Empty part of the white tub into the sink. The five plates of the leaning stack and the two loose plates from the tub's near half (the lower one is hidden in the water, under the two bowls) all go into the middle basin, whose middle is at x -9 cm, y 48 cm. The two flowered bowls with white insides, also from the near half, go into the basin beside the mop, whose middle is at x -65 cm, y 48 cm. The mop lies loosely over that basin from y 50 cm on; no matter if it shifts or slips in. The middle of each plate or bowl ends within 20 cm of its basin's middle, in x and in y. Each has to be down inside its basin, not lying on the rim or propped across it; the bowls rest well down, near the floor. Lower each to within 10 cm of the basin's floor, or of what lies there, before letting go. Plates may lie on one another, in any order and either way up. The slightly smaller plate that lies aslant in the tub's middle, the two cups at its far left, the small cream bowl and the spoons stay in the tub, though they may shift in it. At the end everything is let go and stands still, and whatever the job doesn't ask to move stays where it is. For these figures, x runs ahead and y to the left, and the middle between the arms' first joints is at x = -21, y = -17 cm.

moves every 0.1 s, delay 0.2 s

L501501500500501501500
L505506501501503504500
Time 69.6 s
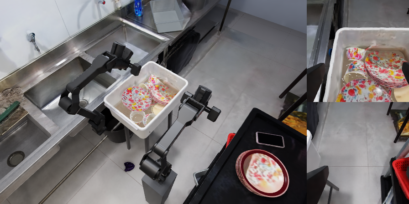C555 R557692381547564561579501438087 L470692452550563559576499435087

L509512503502506507500
L513519504503510511500
L517524504504513514500
L520529503505516516500
L522534501506518518500
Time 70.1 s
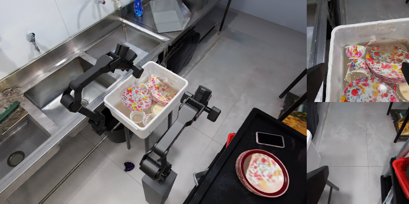C555 R557692381547564561579501438087 L474698453549567555568510428086

L523538499506520520500
L524541498507522521500
L524543496507524521500
L524544494507526521500
L522545491507526521500
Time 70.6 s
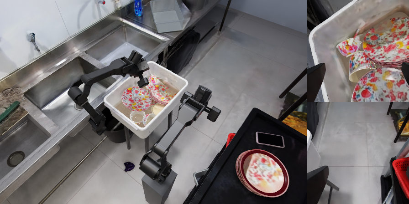C555 R557692381547564561579501438087 L485716452544577547532535412086

L519546489507526521500
L517545487506526520500
L514542486506525518500
L512539487506524517500
L509535487505521515500
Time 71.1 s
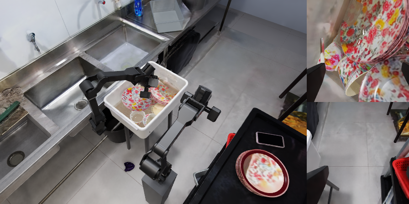C555 R557692381547564561579501438087 L494739446535586537475547415086

L507530488504518513500
L505525489503515510500
L503518493502511507500
L502510496501507504500
L500505499500503502500
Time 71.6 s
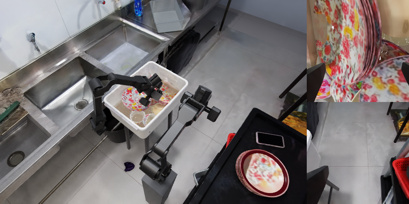C555 R557692381547564561579501438087 L498754440528590533440543433086

hold
hold
hold
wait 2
L501504500500501499460
L503509500501502498460
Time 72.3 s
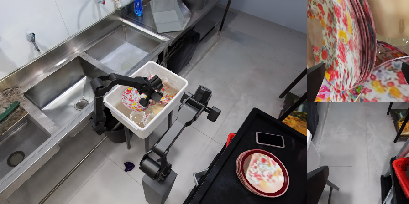C555 R557692381547564561579501438087 L498756439527591533436542436086

L504512501501502497471
L503513501500502497493
L504512503500502498510
L504511504
L504510505
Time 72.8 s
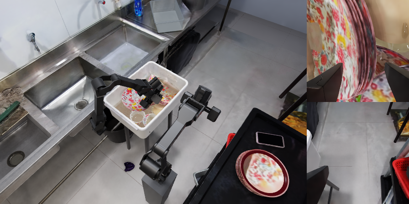C555 R557692381547564561579501438087 L499760440531589533436545438047

L504510504
L504509504
L504508504
L502506503
L501504501
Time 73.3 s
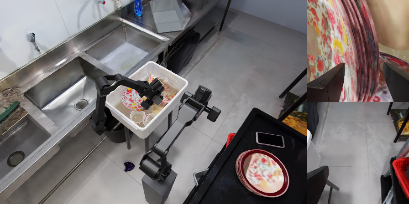C555 R557692381547564561579501438087 L501766442532589532435545439043

L501502501
hold
L501500501500500500460
L501499500500500500460
L500499500500500500472
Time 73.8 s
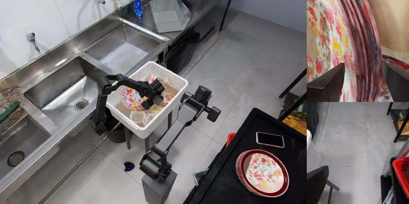C555 R557692381547564561579501438087 L502767442532589532435545439035

L499502500500500500482
L499500500500500500482
L499499500499500501482
L500493500
L501489500
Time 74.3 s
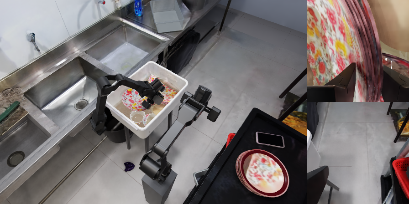C555 R557692381547564561579501438087 L503765443533588533436547439018

L500488501
L500486502
L501486502
L502485502
L503485502
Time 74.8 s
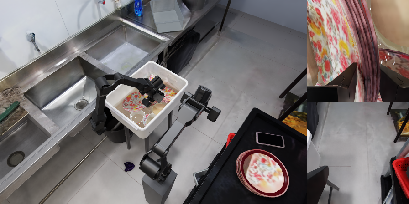C555 R557692381547564561579501438087 L503761443532589532436545438016

L502485503
L503484503
L504483503
L503488503
L501495502
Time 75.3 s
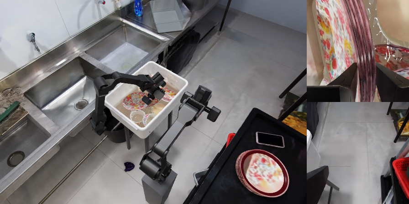C555 R557692381547564561579501438087 L503755444531590531435544438014

L501497501
L501497501
L501497501
L502496502
L501497501
L501497501
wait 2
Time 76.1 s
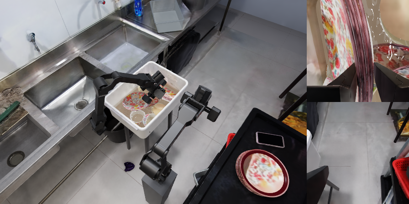C555 R557692381547564561579501438087 L504753444531590531435544438014

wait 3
L501486503501500497490
L499452509502501491490
L494412513505502484490
L484388511507503480490
L478394503508503482490
L480429497506502488490
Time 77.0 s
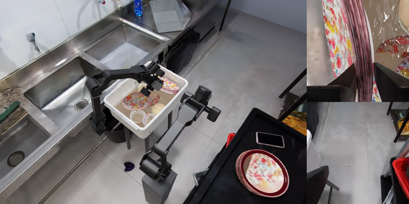C555 R557692381547564561579501438087 L503736447541585533440552440014

L491471497502501495490
L498496499
hold
hold
hold
